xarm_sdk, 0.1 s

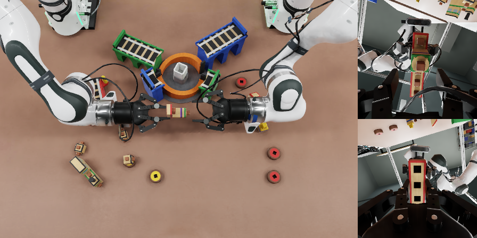R 550 -31 237, -1 100 -4, -97 0 26, 31. L 546 63 243, 2 -100 0, 94 2 -33, 58. Camera 859 22 1059, -33 -1 -94, 0 100 -1
right.set_servo_cartesian([549.8, -31.1, 236.9, 98.9, 74.7, -170.9])
right.set_gripper_position(304)
left.set_servo_cartesian([545.9, 62.9, 242.6, -90.8, 70.8, -179.5])
left.set_gripper_position(562)

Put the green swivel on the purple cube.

right.set_servo_cartesian([549.0, -28.5, 239.0, 90.7, 70.4, -178.3])
right.set_gripper_position(0)
left.set_servo_cartesian([547.0, 60.1, 239.6, -90.4, 70.8, -179.0])
left.set_gripper_position(560)
